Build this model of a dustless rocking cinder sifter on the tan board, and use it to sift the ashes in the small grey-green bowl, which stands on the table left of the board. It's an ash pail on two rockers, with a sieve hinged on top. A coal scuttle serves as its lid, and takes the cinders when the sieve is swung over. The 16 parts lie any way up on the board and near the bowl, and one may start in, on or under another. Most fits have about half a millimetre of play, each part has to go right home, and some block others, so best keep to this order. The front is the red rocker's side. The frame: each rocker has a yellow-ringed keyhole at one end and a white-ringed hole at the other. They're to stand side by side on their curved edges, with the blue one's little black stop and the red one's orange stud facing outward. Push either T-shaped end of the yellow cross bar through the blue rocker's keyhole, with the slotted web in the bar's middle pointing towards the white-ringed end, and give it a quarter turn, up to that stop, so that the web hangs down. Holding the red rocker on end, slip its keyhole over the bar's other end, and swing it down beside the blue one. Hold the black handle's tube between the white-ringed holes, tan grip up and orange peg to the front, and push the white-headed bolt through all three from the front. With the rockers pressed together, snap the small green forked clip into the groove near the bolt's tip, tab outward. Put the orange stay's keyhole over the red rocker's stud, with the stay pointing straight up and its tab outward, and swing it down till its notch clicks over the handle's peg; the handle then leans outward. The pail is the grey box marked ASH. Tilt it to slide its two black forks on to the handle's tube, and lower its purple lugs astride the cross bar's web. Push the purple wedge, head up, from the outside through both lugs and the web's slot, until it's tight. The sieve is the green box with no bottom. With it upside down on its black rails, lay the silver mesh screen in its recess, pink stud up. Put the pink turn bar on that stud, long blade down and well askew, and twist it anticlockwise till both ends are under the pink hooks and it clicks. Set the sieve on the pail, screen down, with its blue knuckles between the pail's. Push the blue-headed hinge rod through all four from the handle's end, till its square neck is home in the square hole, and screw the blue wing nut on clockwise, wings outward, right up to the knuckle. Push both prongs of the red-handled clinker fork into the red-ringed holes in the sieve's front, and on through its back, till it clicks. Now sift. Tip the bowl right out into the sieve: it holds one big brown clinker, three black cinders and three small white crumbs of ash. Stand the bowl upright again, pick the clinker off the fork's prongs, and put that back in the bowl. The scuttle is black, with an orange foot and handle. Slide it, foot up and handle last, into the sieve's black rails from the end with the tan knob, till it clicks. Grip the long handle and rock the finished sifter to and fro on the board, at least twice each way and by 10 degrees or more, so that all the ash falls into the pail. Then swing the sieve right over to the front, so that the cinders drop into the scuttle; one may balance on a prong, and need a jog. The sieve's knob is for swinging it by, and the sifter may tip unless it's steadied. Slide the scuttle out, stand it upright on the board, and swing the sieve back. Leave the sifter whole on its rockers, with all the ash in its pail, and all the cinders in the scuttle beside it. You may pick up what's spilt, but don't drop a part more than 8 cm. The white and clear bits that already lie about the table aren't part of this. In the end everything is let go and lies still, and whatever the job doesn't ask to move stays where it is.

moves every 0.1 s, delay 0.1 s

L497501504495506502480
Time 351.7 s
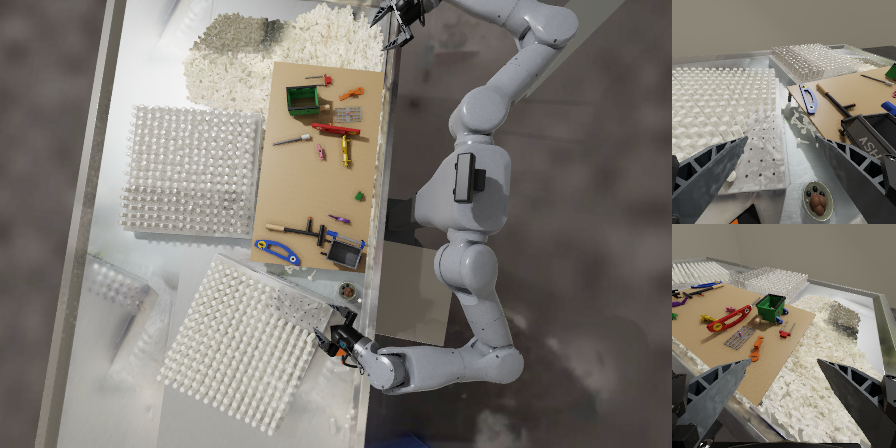C586 R531741418423556469460495591082e640698389 L486745198430559540547497588083e608719175

L494503508491512505480
L490506515484520508488
L488509518480525509500
L486510522477529510500
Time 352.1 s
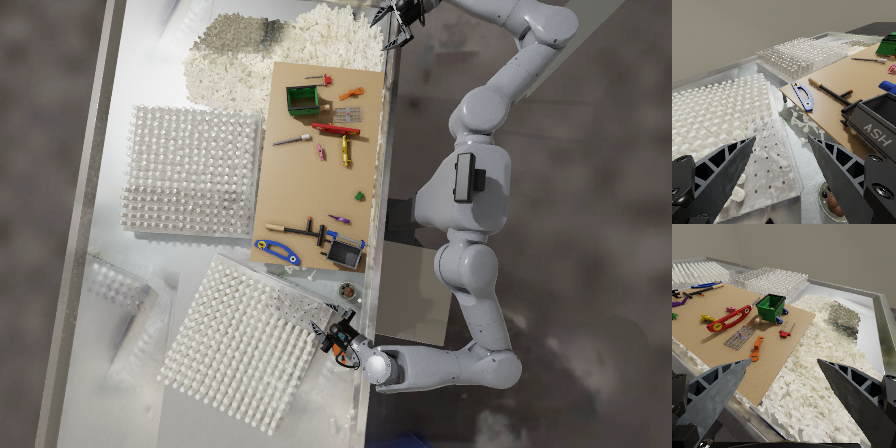C586 R531741418423556469460495591082e640698389 L484745201431559543560513579064e605716173

L485510522476530511500
L485510523476530511500e466489491
L484510523476530510500e465489493
L483507524476530511500
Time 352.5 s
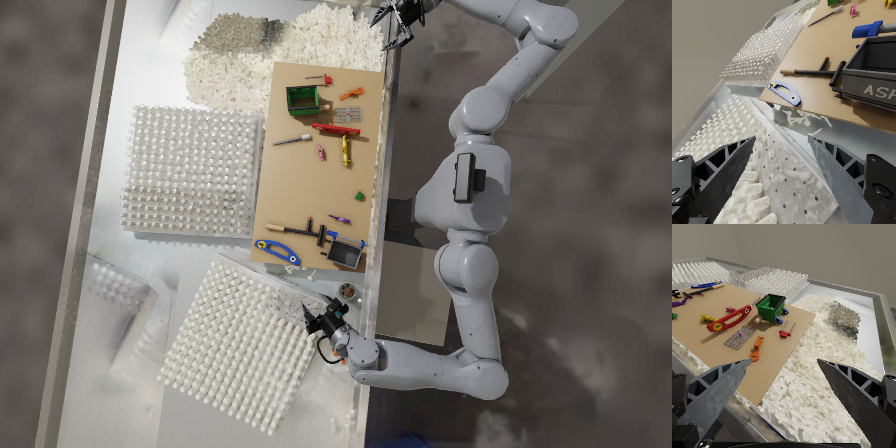C586 R531741418423556469460495591082e640698389 L478750210443566549582549531064e591710169

L483506524476531512500
L484507524476531512500
L484509523476530511500
L484509524476530511500
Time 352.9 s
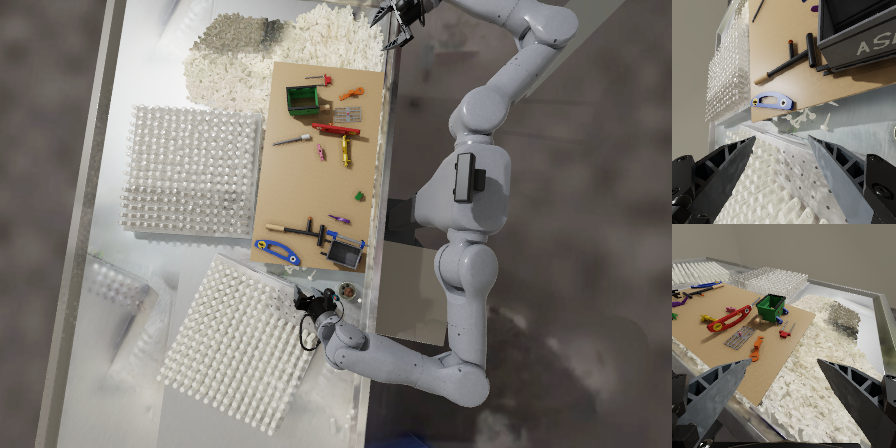C586 R531741418423556469460495591082e640698389 L471752219452573548573564475064e577704168

L484508525476530511500
L485508525476530511500
L485509525476531512500
L485509525477531511500
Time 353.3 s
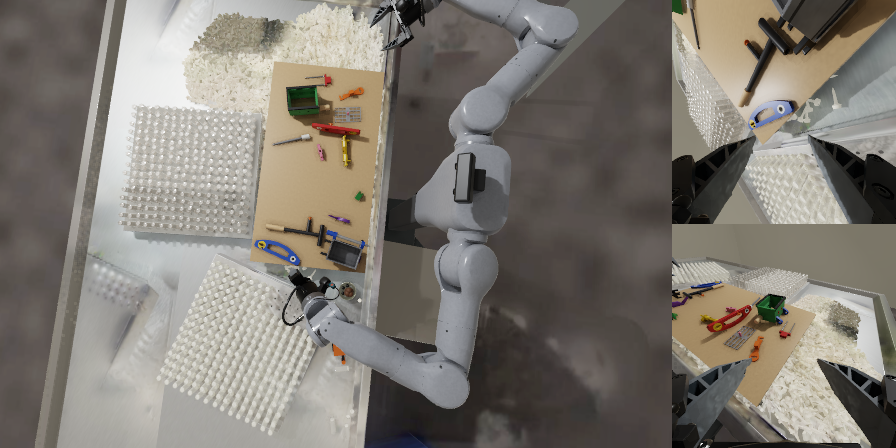C586 R531741418423556469460495591082e640698389 L464755228457581540540556428064e562697170

L486509525477530511500
L485509525476530512500
L486510526476530511500
L488509524478527510500
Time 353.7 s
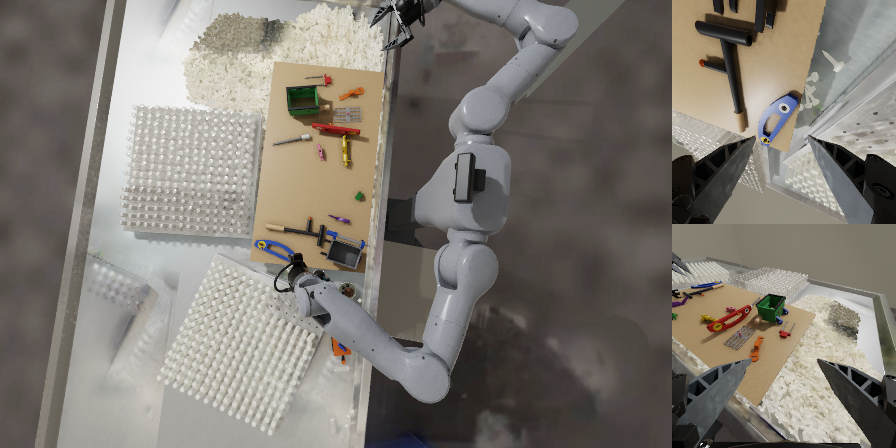C586 R531741418423556469460495591082e640698389 L457758237457586529494529405064e550692175

L489508521481524509500
L493507516486518506500e482486514
L496505512490513504500e487486512
L496500504494506502500
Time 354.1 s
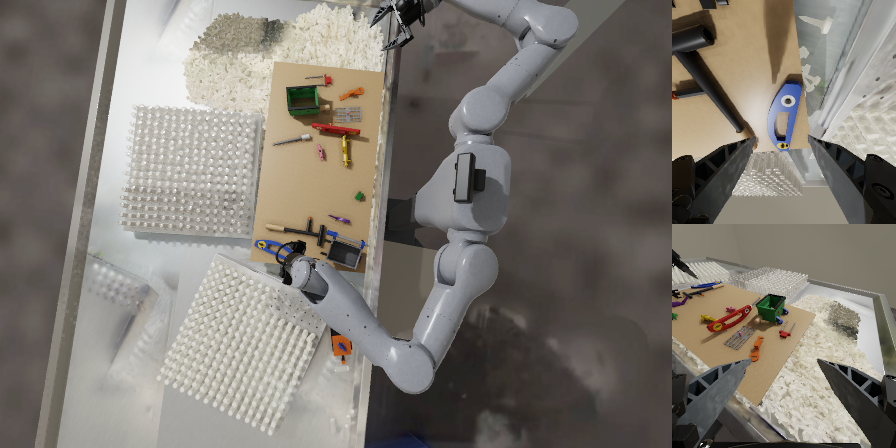C586 R531741418423556469460495591082e640698389 L454761245455587521463503407064e541689181

L499499502
hold
hold
hold
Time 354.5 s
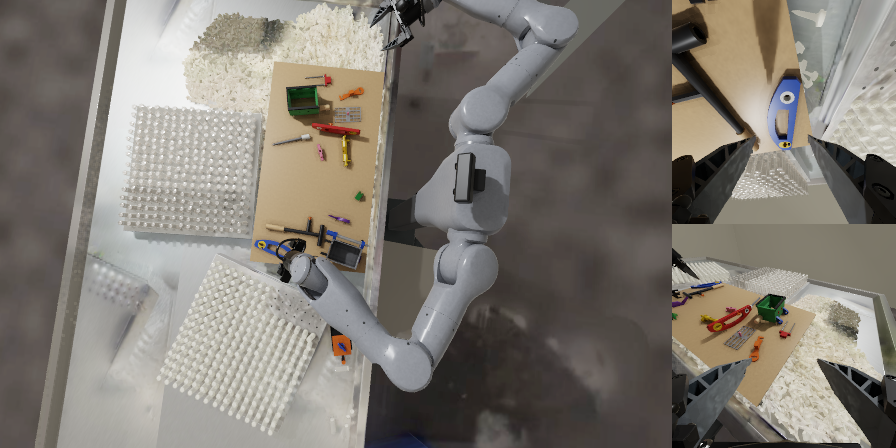C586 R531741418423556469460495591082e640698389 L453761245455587520460500408064e540687182

L495510503500501500500
L490520505
L490526505
L491525505
L493519504
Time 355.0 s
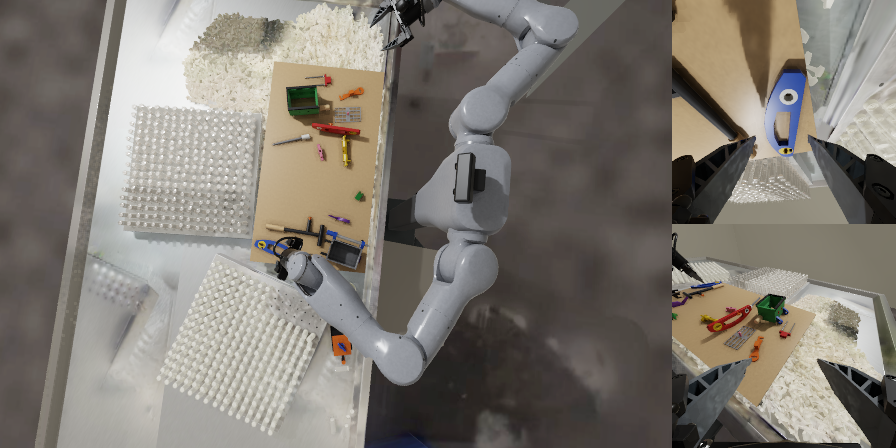C586 R531741418423556469460495591082e640698389 L449768247454587521459500409064e536688185

L495514503e491494510
L497507501e495492507
L498501499
hold
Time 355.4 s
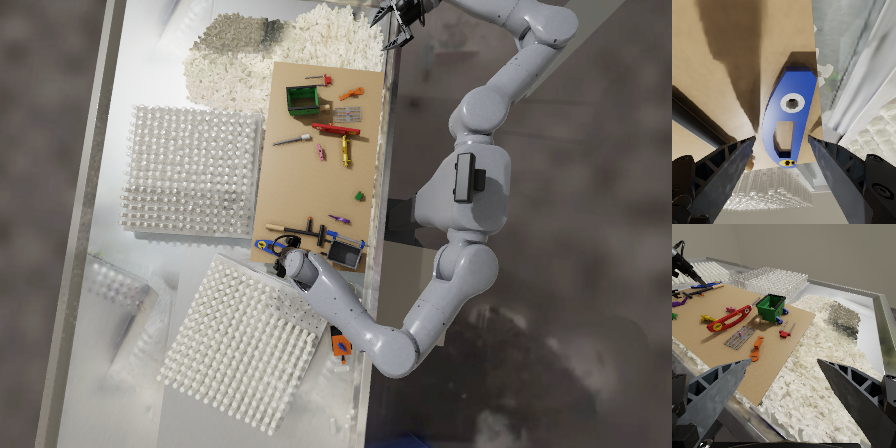C586 R531741418423556469460495591082e640698389 L448773248455587520459500409064e533687188

hold
hold
L500500500501501500460
L500500500501501500460
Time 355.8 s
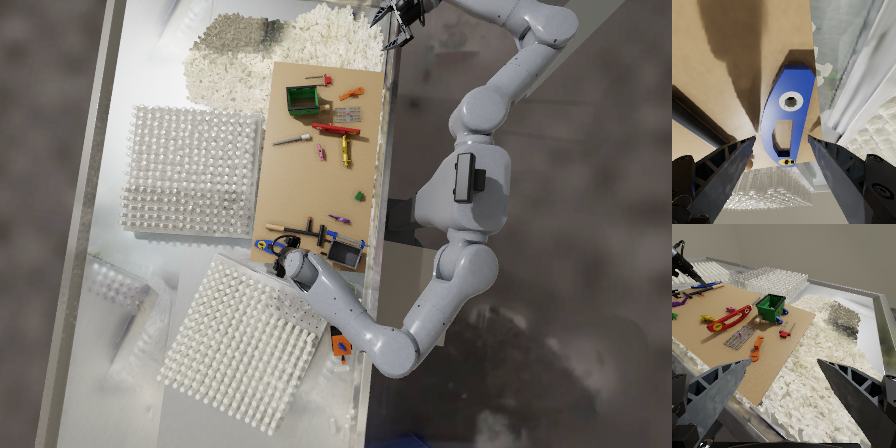C586 R531741418423556469460495591082e640698389 L448772248455587521458500409057e533687188

L500500499500500500460
L500500498500499500460
L500500498500499500460
L500500499500500500460
